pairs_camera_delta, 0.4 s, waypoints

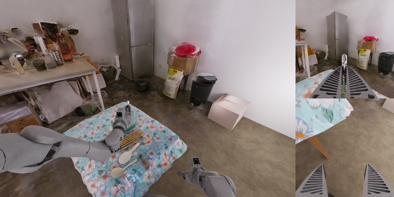R 264 495 791, 1 45 89, 100 2 -2, 119. L -148 65 891, 7 -47 88, 100 4 -6, 10. Base. Camera 721, 0 -84 -54

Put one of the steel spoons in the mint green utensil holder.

R: position x=+0 y=+0 z=+0 rotation rx=-0.1 ry=+0.0 rz=+0.0 | L: position x=+1 y=+4 z=+2 rotation rx=-0.5 ry=+0.3 rz=+0.5 grip=-10
